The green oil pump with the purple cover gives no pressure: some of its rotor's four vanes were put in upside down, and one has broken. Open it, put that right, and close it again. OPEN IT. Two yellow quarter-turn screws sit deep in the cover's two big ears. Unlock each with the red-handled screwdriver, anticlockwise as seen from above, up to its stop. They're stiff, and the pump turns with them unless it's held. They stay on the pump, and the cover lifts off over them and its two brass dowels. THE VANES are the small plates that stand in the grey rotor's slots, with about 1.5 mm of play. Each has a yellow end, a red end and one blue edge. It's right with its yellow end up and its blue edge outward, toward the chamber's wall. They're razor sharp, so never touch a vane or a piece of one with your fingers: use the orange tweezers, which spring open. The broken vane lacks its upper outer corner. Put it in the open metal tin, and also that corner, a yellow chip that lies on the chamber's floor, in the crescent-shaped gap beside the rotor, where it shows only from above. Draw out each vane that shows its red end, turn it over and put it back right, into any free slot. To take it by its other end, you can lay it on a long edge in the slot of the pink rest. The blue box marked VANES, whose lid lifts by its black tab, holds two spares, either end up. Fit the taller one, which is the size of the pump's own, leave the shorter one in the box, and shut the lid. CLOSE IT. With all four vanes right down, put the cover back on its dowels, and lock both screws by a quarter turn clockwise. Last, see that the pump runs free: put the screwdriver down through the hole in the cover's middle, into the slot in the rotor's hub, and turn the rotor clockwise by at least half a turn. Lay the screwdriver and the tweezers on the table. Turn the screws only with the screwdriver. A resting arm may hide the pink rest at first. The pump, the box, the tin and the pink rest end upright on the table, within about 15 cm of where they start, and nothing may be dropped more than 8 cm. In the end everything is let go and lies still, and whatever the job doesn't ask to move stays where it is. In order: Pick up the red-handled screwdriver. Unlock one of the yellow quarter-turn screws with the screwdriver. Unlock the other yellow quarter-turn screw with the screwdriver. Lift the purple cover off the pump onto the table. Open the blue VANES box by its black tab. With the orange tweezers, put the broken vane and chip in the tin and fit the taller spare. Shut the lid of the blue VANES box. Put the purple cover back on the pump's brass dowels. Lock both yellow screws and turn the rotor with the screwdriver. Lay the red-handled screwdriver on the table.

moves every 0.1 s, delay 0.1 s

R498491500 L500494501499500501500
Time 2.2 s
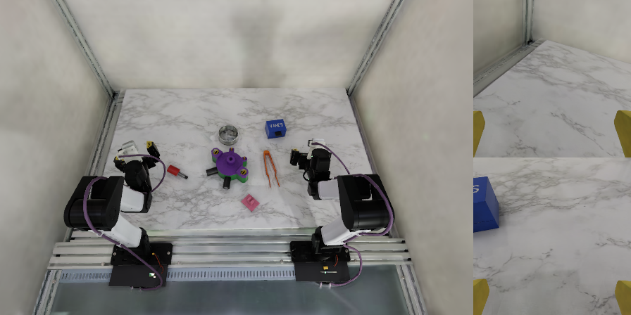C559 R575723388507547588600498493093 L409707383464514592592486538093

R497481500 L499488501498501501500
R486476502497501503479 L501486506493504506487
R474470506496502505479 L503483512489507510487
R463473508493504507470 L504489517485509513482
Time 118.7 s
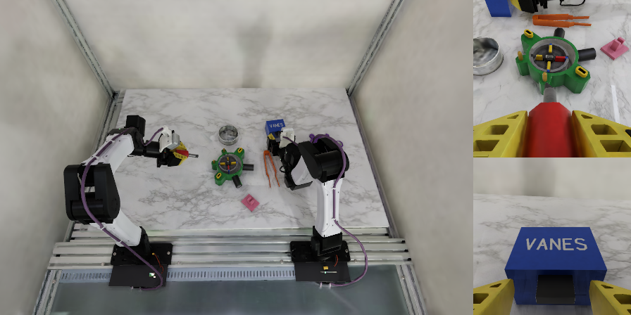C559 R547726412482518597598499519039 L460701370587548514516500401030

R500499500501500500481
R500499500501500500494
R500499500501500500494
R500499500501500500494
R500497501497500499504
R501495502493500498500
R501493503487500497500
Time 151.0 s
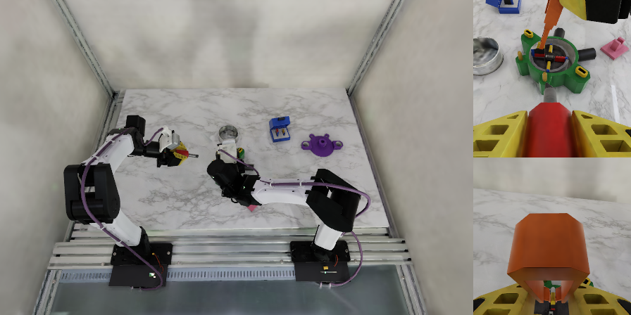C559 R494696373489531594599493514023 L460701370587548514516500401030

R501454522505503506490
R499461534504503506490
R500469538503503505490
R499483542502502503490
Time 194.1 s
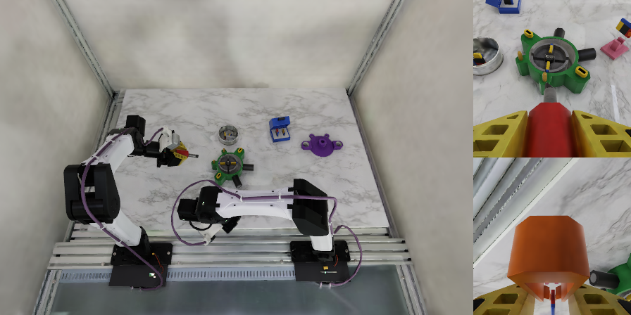C559 R499715318522594526428497569023 L460701370587548514516500401030

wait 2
R498499500500500502490
R496498499499500503490
R496498499
R496498499
R496500500500500502490
R497503500500500501490
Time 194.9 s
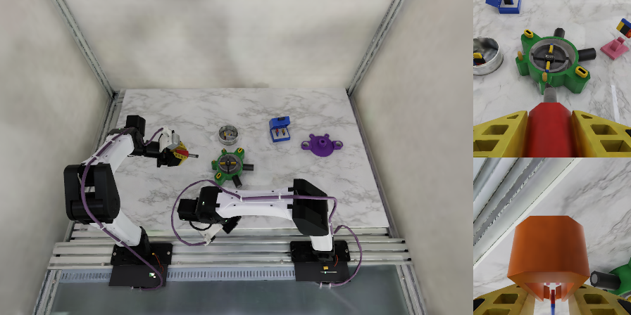C559 R499716318522594526428498569023 L460701370587548514516500401030

R497504500
R497507500500500499490
R498509500499500498490
R497509500
R497508500500500499490
R497507500500500499490
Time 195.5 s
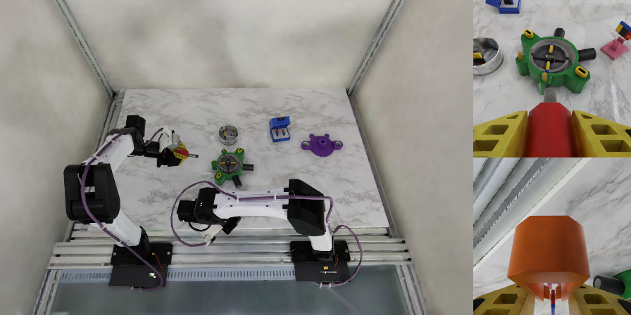C559 R499718318525594525428501569023 L460701370587548514516500401030

R497507501
R497508501500500499490
R497509500500500498490
R497507501
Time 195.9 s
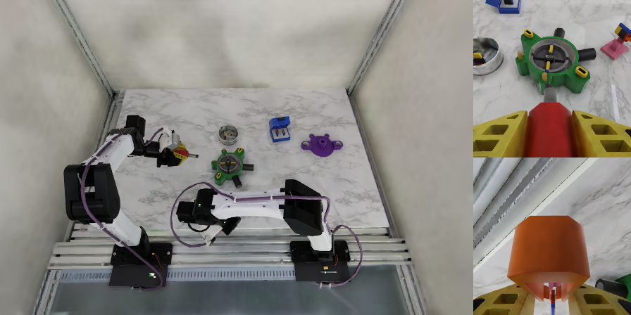C559 R499720318527593525428503569023 L460701370587548514516500401030

R497508501500500499490
R496508500499500499490
R497508500
R500500500500500500490
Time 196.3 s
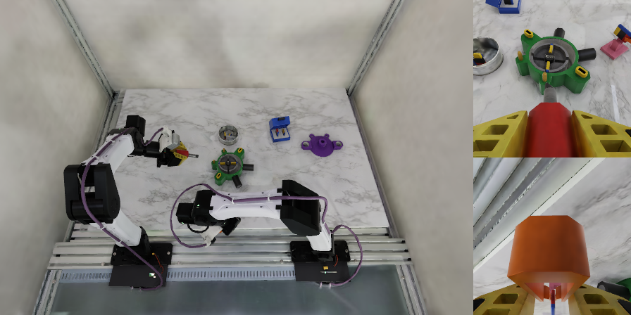C559 R500721318529592525428504569023 L460701370587548514516500401030

R500500500500500500490
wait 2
R500496500
R500492500
R498488501499500504490
R496485502499500508490
R494483502499500511490
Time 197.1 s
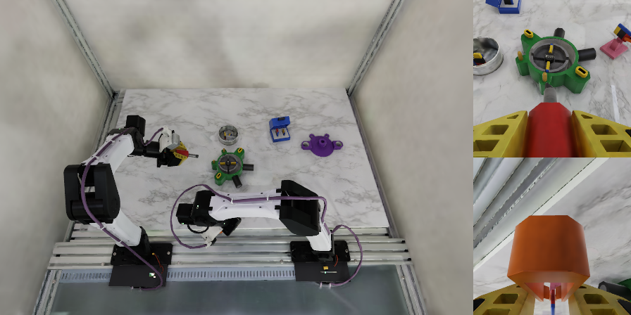C559 R500721317530592525427505569023 L460701370587548514516500401030

R493482503499501514490
R492483503499501513490
R491486504500501511490
R492489505500501509490
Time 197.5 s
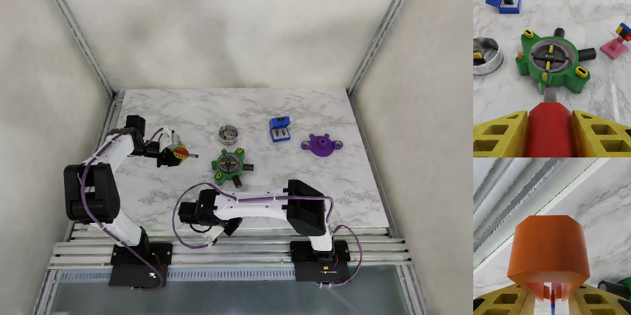C559 R500719316525594523427503568023 L460701370587548514516500401030

R493490506501501508490
R493490506501501508490
R494490506501501508490
R494490505501501507490
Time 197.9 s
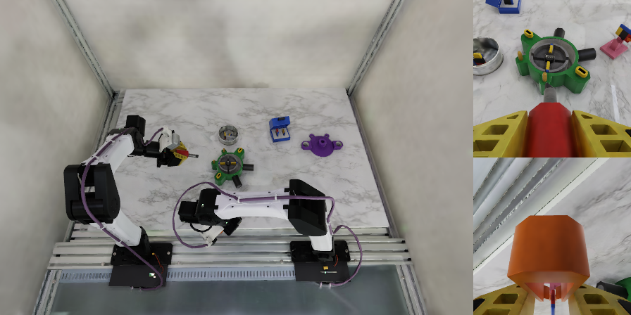C559 R499718317522595523427501568023 L460701370587548514516500401030

R496493503501501505490
R497498501
hold
hold
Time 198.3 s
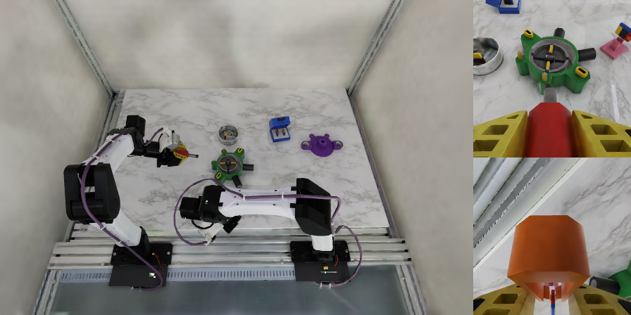C559 R498716318518595524427497569023 L460701370587548514516500401030

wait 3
R502502501
R503502501501500498490
R502502501
hold
